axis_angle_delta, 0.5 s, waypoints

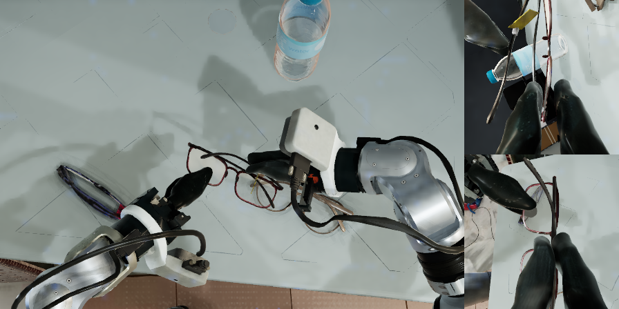R 351 1 153, 26 87 -42, 93 -34 -14, 0. L 343 67 137, 61 -71 -36, 3 48 -88, 8. Camera 158 48 847, 29 -3 -96, -9 -100 0

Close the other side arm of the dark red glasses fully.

right position: 0.4 1.4 -1.7; rotation: -0.70 0.50 -0.51 1.1
left position: 0.0 0.0 0.0; rotation: -0.38 -0.85 0.36 0.1; gripper: 0.0
